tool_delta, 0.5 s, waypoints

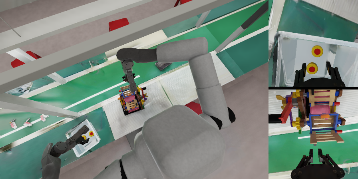R -33 796 309, 2 100 -7, -94 0 -34, 15. L -359 926 -76, 17 96 21, 76 1 -65, 57. Camera 1014, 0 96 29, 100 0 0

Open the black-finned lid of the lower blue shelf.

R553508488503501498504 L500500500500500500501
